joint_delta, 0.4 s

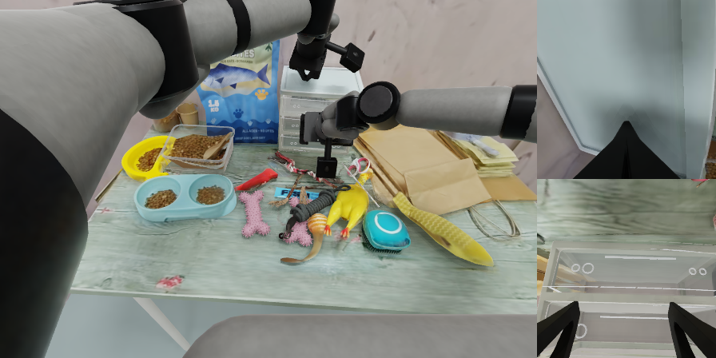R joints -67 37 -74 -97 -69 -10 -57, 602 -72 80, 67 -8 -74, 9 100 -2, 72. L joints -81 5 -64 -59 -15 28 -64, 681 -25 193, 45 -2 -89, -85 30 -43, 0. Torso joints 480. Base. Camera 65 61 478, 70 0 -72, 0 -100 0

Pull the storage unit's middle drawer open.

R501483505504506513482513 L503500500502504492489500 B500500499
